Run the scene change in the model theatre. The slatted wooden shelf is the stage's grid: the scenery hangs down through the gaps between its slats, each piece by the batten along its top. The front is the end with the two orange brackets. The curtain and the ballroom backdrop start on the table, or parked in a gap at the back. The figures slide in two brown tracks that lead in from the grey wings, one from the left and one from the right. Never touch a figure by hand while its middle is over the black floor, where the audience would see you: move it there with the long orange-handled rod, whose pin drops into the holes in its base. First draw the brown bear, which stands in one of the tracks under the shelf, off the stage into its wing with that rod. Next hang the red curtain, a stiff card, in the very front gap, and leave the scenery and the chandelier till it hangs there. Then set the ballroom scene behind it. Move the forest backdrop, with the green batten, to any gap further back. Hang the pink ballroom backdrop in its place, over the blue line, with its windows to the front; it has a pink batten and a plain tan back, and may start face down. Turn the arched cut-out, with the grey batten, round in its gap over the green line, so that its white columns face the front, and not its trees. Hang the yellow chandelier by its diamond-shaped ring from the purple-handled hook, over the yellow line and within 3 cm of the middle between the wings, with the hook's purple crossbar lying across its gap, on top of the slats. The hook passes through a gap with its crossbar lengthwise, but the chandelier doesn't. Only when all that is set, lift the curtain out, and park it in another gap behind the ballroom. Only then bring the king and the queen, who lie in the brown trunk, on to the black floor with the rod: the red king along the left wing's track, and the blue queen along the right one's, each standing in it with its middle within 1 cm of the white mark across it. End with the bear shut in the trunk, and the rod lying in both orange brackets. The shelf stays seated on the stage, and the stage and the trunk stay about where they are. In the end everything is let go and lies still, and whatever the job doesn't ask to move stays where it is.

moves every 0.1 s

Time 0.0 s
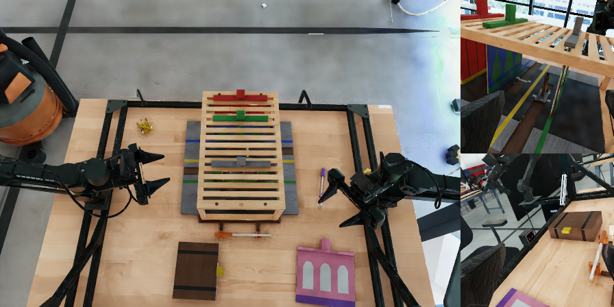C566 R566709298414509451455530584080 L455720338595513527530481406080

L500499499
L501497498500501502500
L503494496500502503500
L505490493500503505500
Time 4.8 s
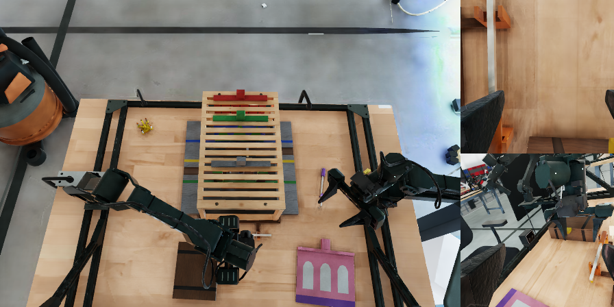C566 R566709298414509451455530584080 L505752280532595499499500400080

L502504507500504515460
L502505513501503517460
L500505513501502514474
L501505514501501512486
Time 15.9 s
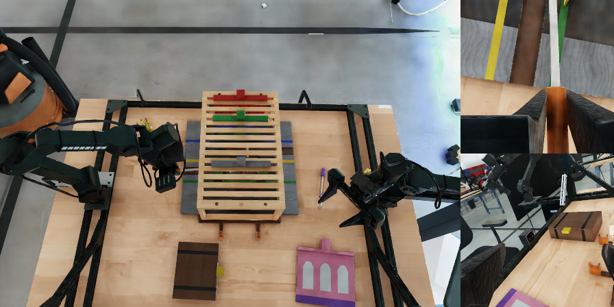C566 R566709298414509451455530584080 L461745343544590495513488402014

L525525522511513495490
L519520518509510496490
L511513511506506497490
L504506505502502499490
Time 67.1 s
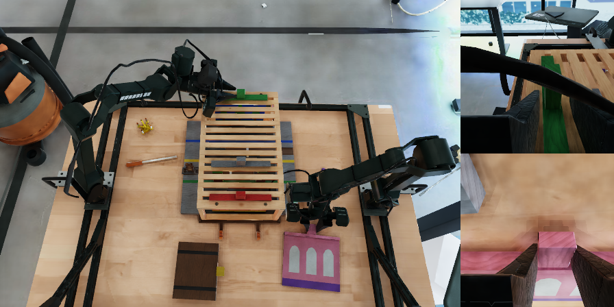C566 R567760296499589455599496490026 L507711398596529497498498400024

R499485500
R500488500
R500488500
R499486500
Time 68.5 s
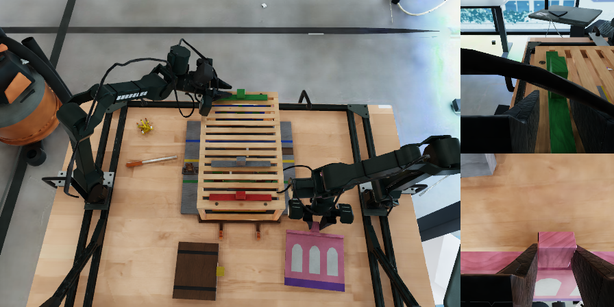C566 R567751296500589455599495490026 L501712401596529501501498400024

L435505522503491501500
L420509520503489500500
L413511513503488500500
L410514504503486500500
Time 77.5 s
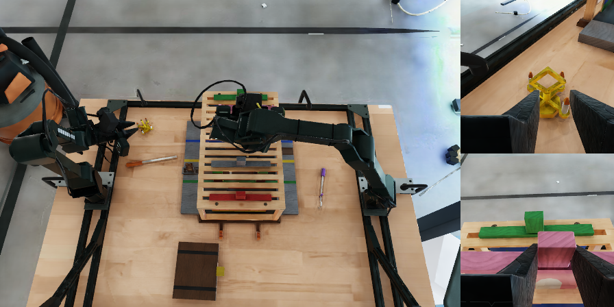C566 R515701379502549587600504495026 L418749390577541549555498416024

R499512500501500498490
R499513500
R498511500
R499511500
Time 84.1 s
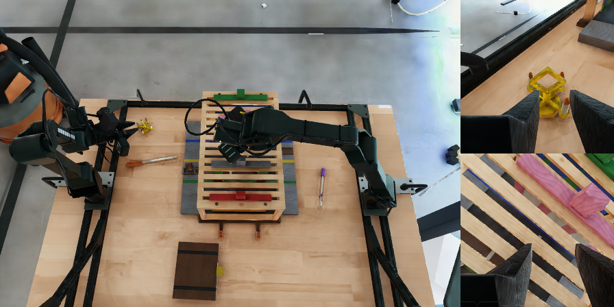C566 R513708360488583554576472559036 L418749390577541549555498416024

R499491479488475492500
R500489479490476494500
R500489481491476496500
R501490483492478497500
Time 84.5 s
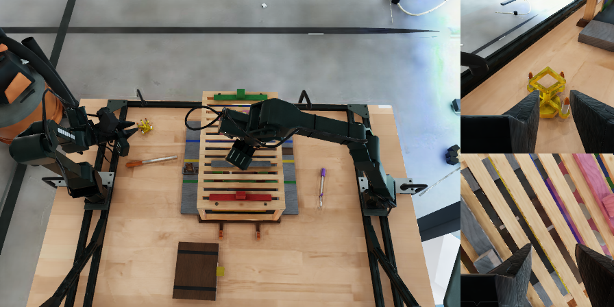C566 R513704352480591536550478584036 L418749390577541549555498416024

R501491485494481498500
R501492487495485499500
R500494490496489500500
R501495494498493500500
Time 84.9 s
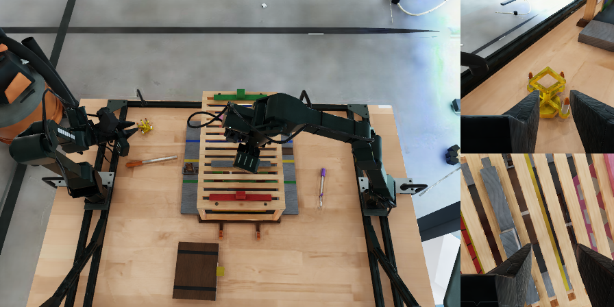C566 R513702347475593525533484593036 L418749390577541549555498416024

R500497498499497500500
hold
hold
hold
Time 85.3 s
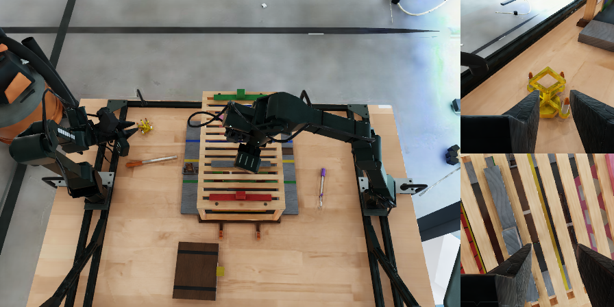C566 R513701347475594525532484593036 L418749390577541549555498416024

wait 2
R499504496498495499500
R495513485492484496500
R493518477488475495500
R494515478489478497500
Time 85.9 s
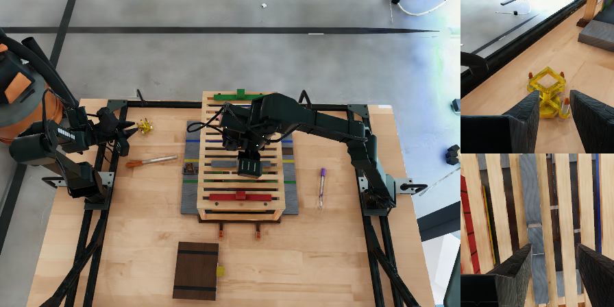C566 R511706341475596507509495599036 L418749390577541549555498416024

R498506489495489499500
R500501498
hold
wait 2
R500506499500500498495
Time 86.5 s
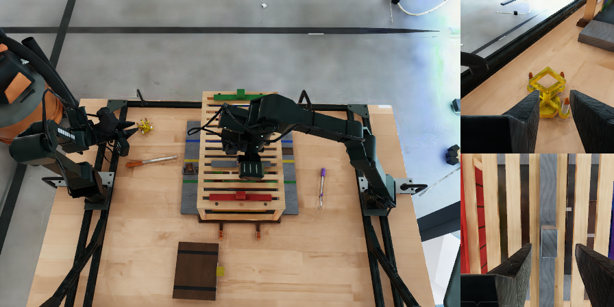C566 R511707340475597503504497600035 L418749390577541549555498416024

R499512498500500497495
R499515498500499496500
R499510499
R499508500
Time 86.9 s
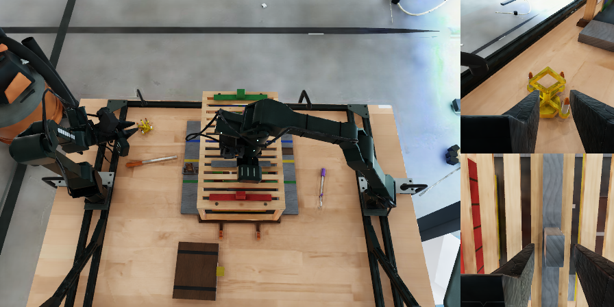C566 R511712339479598503503498600032 L418749390577541549555498416024

R498509500500500499500
R498511500499500498500
R498510500499500498500
R499506500500500499469
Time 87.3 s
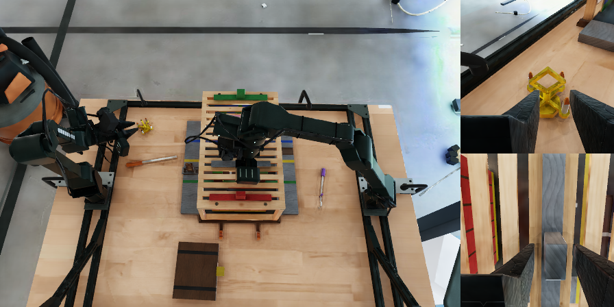C566 R510715339481598502503498600026 L418749390577541549555498416024

R499503500500500499469
R500500500500500500481
R500499500500500500487
R500500500500500500487
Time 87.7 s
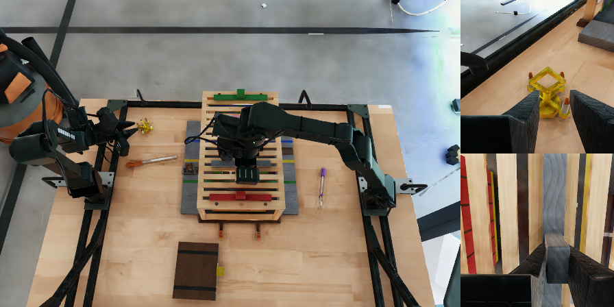C566 R510716339482598502503498600014 L418749390577541549555498416024

R499500500500500500487
R502495500500500501490
R503488501500501503490
R504485500500500504490
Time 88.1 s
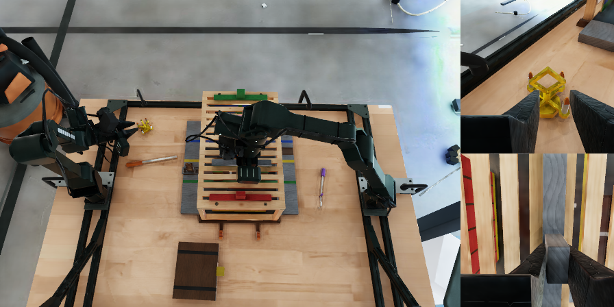C566 R511713339479598503503498600014 L418749390577541549555498416024

R504485501500500504490
R504485500500500504490
R505486500500500503490
R503490500
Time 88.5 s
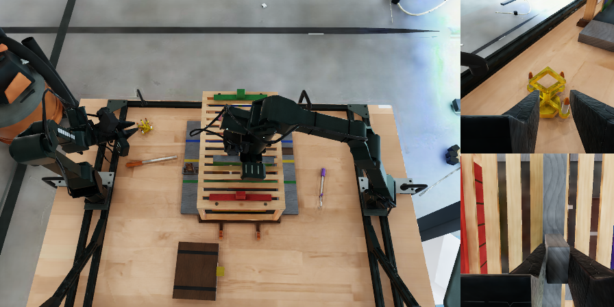C566 R512707339475597503504498600014 L418749390577541549555498416024

R503490499500500502490
R504487500500500504490
R505485500499500504490
R505486500499500504490
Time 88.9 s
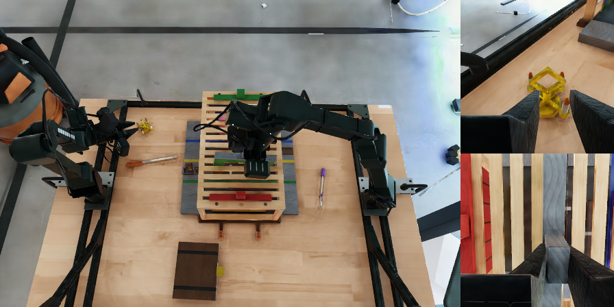C566 R514703339471596503504498600014 L418749390577541549555498416024

R505486500500500504490
R506485500500500504490
R504490500
R504490500500500502490
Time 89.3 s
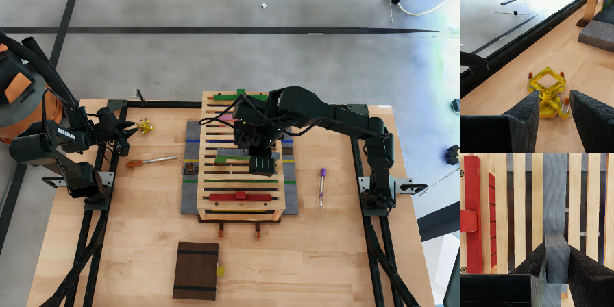C566 R515698339467594503504498600014 L418749390577541549555498416024

R505488500500500503490
R507485499500500504490
R507486500500500504490
R507487500500500503490
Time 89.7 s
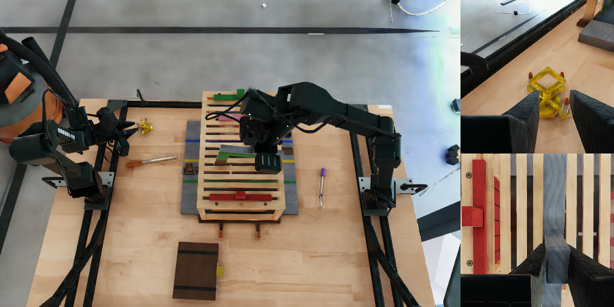C566 R518693339462593503504498600014 L418749390577541549555498416024

R507486501500500504490
R505491500
R505491500500500502490
R507490500499500503490
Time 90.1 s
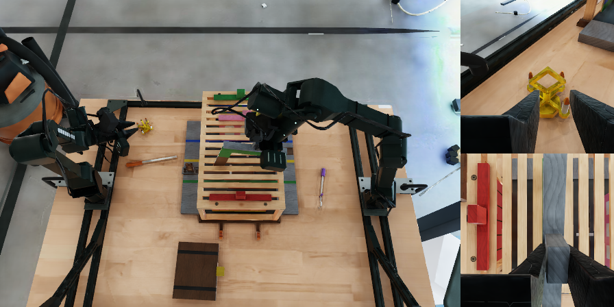C566 R520689339459591503504498600014 L418749390577541549555498416024

R508486500499500504490
R508487500500500504490
R508487500500500504490
R509487500500500504490
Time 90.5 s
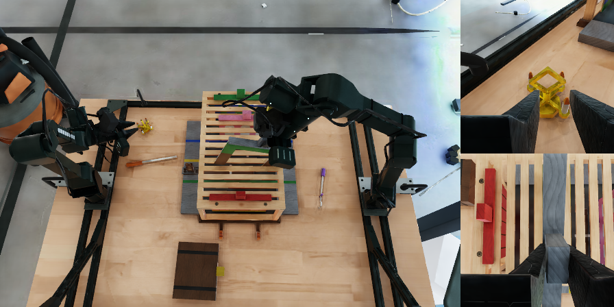C566 R523684339454589503504499600014 L418749390577541549555498416024

R505492501
R506492500500500502490
R508490500500500503490
R510488500500500504490
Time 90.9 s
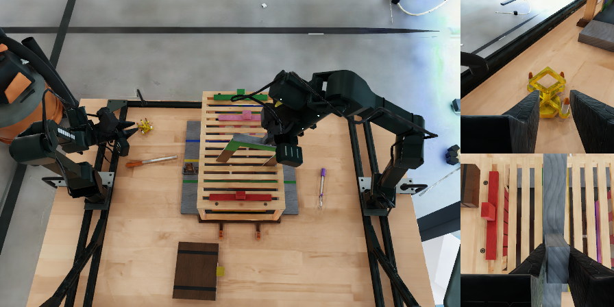C566 R526680339450587503505499600014 L418749390577541549555498416024

R510488500500500504490
R510488500499500503490
R510488500500500503490
R506492500
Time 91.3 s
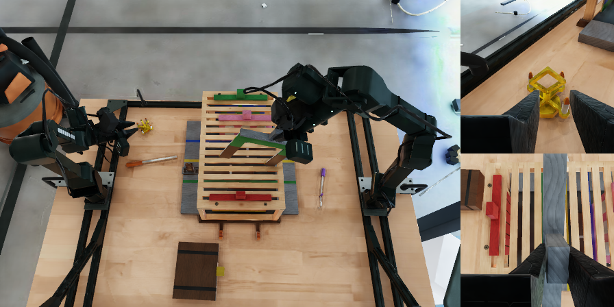C566 R530675339446584503505499600014 L418749390577541549555498416024

R506492500498502503490
R507490500496505504490
R509487500495507504490
R509488500495507504490
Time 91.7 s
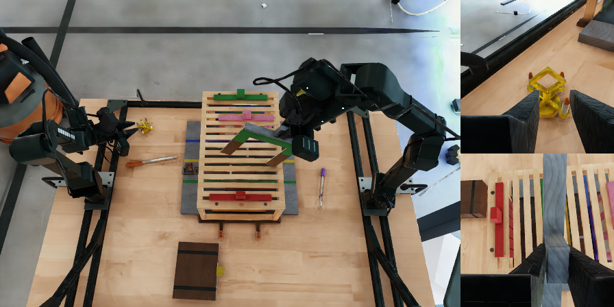C566 R532671339443582503511504599014 L418749390577541549555498416024

R506492500496504503490
R503496500485519501490
R501499500474535500490
R500499500467544500490
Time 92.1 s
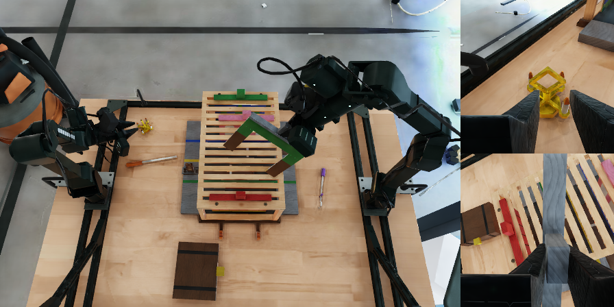C566 R533670339442581503543527586014 L418749390577541549555498416024

R500500500467544500490
R500499500468543500490
R500500500467543500490
R501499500468543500490
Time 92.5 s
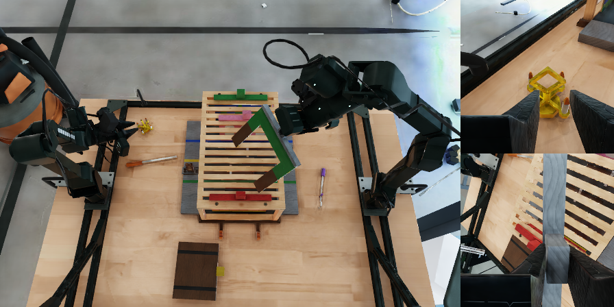C566 R533670338443582502579554529014 L418749390577541549555498416024

R501500500467544499490
R500500500467544500490
R500499500468543500490
R500499501468543500490
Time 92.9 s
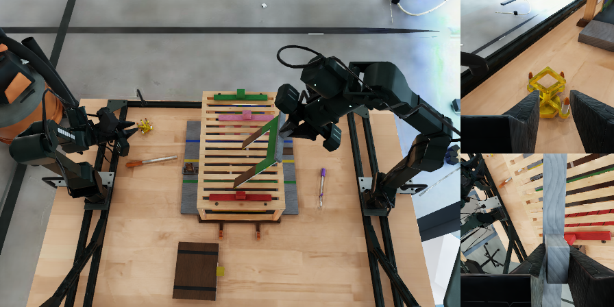C566 R533669338444583500577552463014 L418749390577541549555498416024

R500499500467543500490
R500500500467543500490
R500499500467544500490
R500500500467543500490
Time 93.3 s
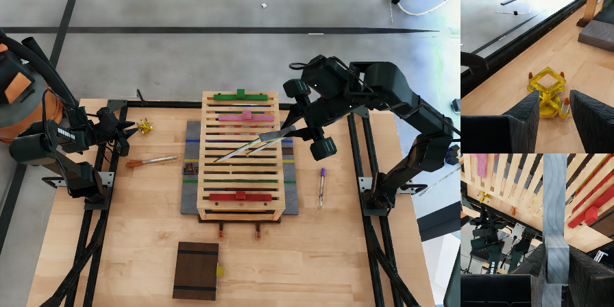C566 R532669338443582498529518406014 L418749390577541549555498416024

R500499500468543500490
R500500500481526500490
R500499500494509500490
hold
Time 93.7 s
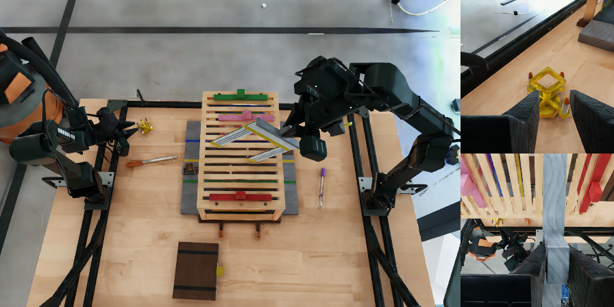C566 R532669338442582498499497400014 L418749390577541549555498416024

hold
hold
hold
R506501500500500500508
R512502501
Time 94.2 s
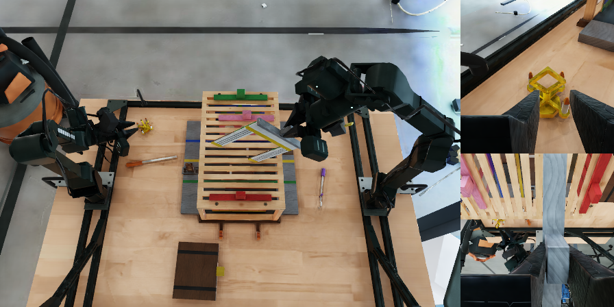C566 R534669339443582498498497400014 L418749390577541549555498416024

R515504501
R515503500500500499500
R515503500
R514503500500500499500
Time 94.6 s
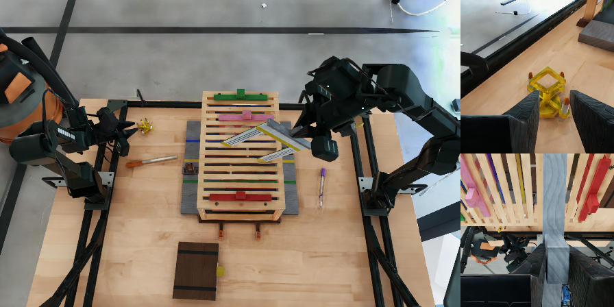C566 R540670339443582499498497400014 L418749390577541549555498416024

R512503500
R508508500500500497500
R506512499500499495500
R506514500501500494500
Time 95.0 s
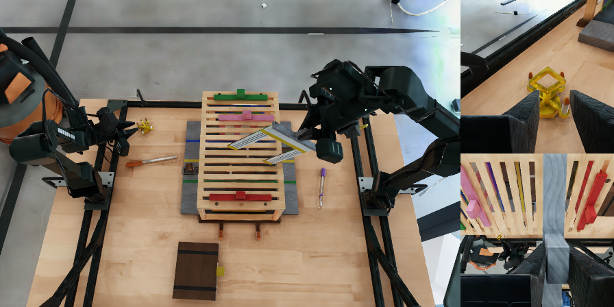C566 R543673339447585498498497400014 L418749390577541549555498416024

R499512500501500495500
R492510500500500496500
R488508500500500496500
R488508500500500496500
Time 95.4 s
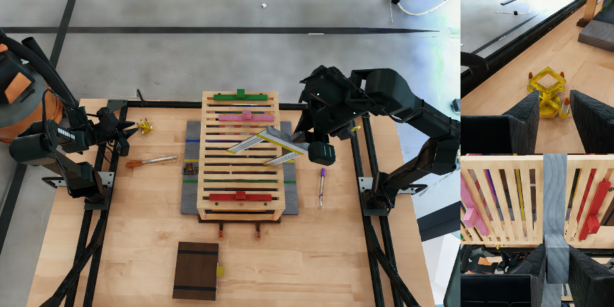C566 R540677339452588498498497400014 L418749390577541549555498416024

R488509500500500497500
R488508500500500497500
R490507500
R491507500500500498500
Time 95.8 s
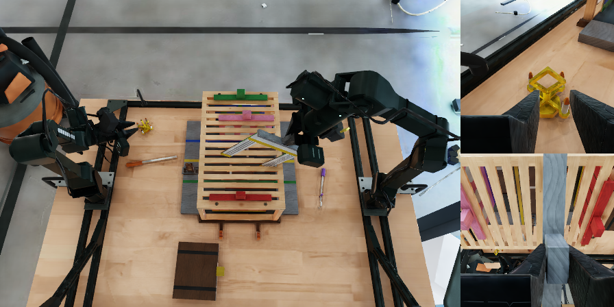C566 R536681339456590498498497400014 L418749390577541549555498416024

R491509500500500497500
R489510500500500496500
R489510500500500496500
R489510500500500497500
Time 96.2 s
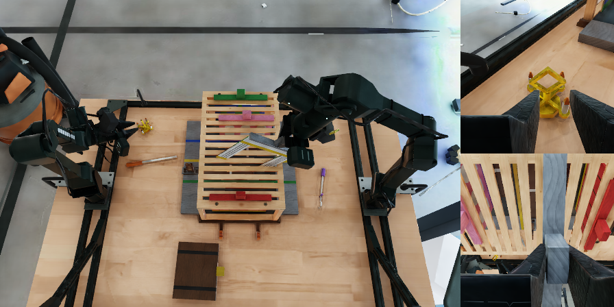C566 R531685339460592498498497400014 L418749390577541549555498416024

R489509499500500497500
R491507499
R492508500500500498500
R492511500500500497500
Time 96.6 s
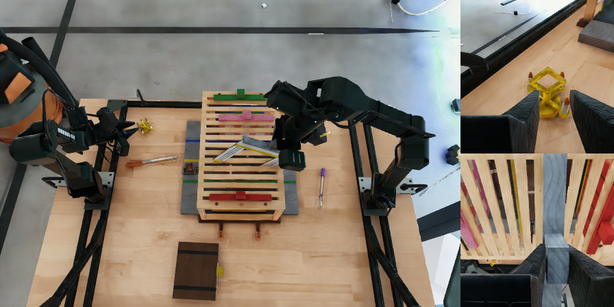C566 R528688339463593498498497400014 L418749390577541549555498416024

R491511500500500496500
R490510500500500497500
R490510500500500497500
R490512500500500496500
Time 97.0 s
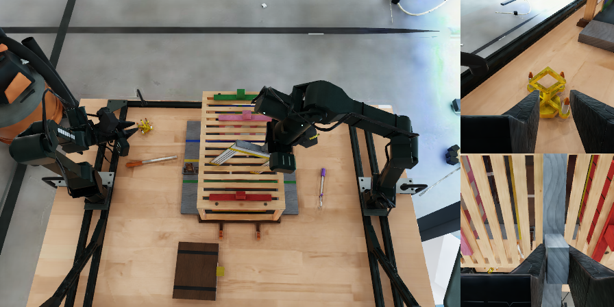C566 R524693339468595498498497400014 L418749390577541549555498416024

R493508500
R493509500500500497500
R493511500500500497500
R492512500500500497500
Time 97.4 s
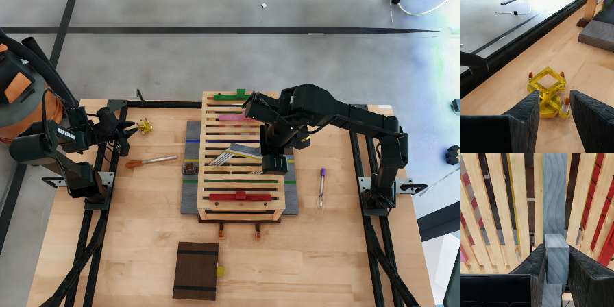C566 R521697339472596498498497400014 L418749390577541549555498416024

R493513500500500496500
R492512500500500496500
R492512500500500496500
R494509500
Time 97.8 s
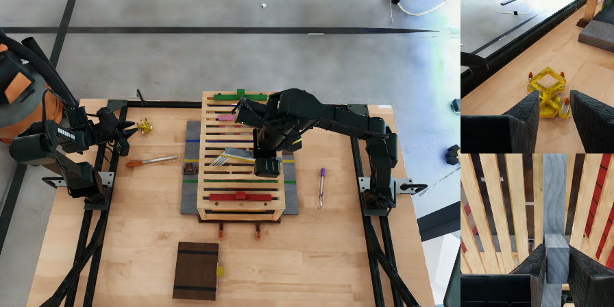C566 R518702339477597498498497400014 L418749390577541549555498416024

R495509500500500498500
R495510500500500498500
R495511500500500497500
R495511500
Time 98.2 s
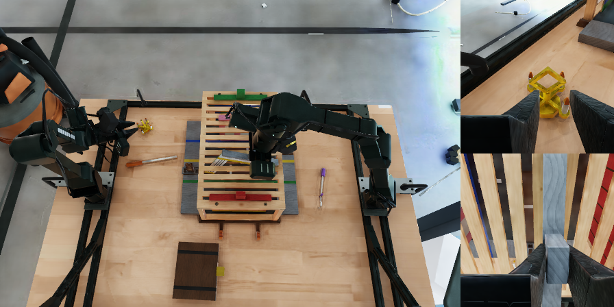C566 R516706339480598498498497400014 L418749390577541549555498416024

R495508500500500498500
R497506500
R498505501
R498506499
